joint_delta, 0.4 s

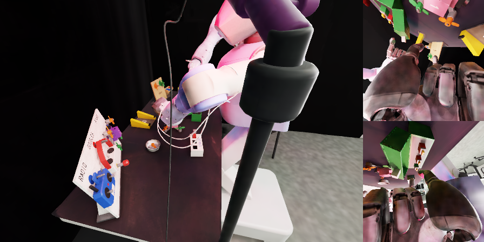R joints 141 -50 -86 112 -96 -41 32, 296 -175 144, -9 36 -93, -53 -81 -26, 22, tips -50 -73 198, -46 -102 197, -28 -75 101, -8 -76 93, 11 -84 84. L joints 95 -36 -37 90 -63 -35 11, 448 -10 130, -3 -72 -69, 95 -24 20, 41, tips -51 70 197, -49 121 196, -28 79 96, -7 80 91, 13 87 82. Camera 236 816 597, 12 -82 -55, -99 -15 0

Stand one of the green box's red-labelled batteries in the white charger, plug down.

R490453494501532519503502i500500500m500500500 L448480546544582426444499t500500500i500499500
